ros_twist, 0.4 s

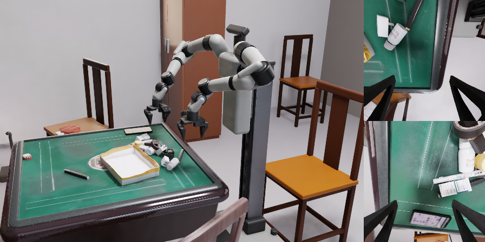R 373 -185 120, 2 1 -100, 97 24 2, 89. L 306 186 163, 0 0 -100, -100 -2 0, 89. Camera 890 1712 840, -31 -89 -34, -94 33 0

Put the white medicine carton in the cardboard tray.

right_twist: {linear: {x: 0.107, y: -0.009, z: -0.050}, angular: {x: 0.02, y: -0.03, z: 0.36}}
right_gripper: {position: 0.089}
left_twist: {linear: {x: 0.000, y: 0.000, z: 0.000}, angular: {x: 0.00, y: 0.00, z: 0.00}}
left_gripper: {position: 0.089}
